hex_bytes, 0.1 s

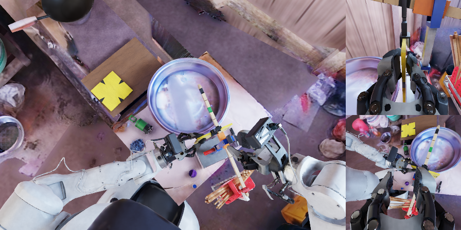R 162 724 92, -69 56 46, 67 27 69, 39. L 103 965 143, 89 -17 42, 43 0 -90, 6. Camera 1176, 0 97 23, 100 0 0

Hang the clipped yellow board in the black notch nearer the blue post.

800800800800800800AB67FB7FC7FB800800800FFF
